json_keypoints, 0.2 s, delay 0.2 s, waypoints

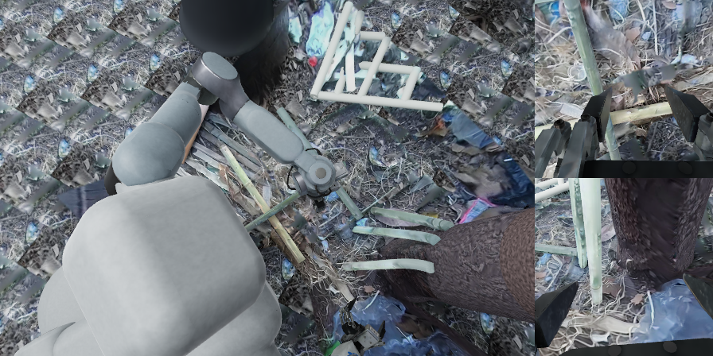R 297 -312 221, 79 24 -56, 28 -96 -3, 101. L 343 45 171, 3 -10 -99, -11 -99 10, 54. Camera 108 -55 1352, 13 21 -97, 84 -54 0
{"right": {"points": [202.4, -341.4, 289.0, 280.3, -253.9, 222.9, 313.9, -370.5, 219.7]}, "left": {"points": [339.9, 57.2, 290.1, 339.2, 8.9, 174.3, 347.0, 81.7, 167.2]}}

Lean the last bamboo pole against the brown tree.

{"left": {"points": [350.6, 88.2, 278.2, 342.2, 44.3, 160.8, 345.8, 118.3, 156.4]}}
